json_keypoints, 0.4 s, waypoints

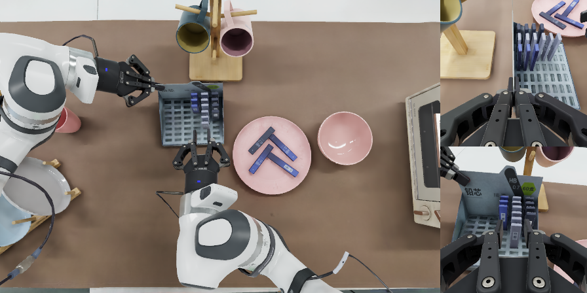R 553 42 138, 90 1 -43, 5 -100 6, 32. L 681 155 130, 1 -77 -63, -100 -1 0, 3. Camera 439 -1 854, 12 0 -99, -1 -100 0
{"right": {"points": [444.4, 40.5, 189.1, 551.7, 68.0, 136.3, 554.1, 16.6, 139.6]}, "left": {"points": [680.5, 247.5, 205.9, 669.9, 154.6, 129.8, 693.1, 154.8, 129.8]}}

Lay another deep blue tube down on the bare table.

{"right": {"points": [453.1, -30.7, 236.7, 535.6, -4.2, 149.8, 545.2, -53.5, 158.9]}, "left": {"points": [682.3, 251.5, 203.5, 672.0, 159.6, 126.3, 692.2, 159.7, 126.2]}}
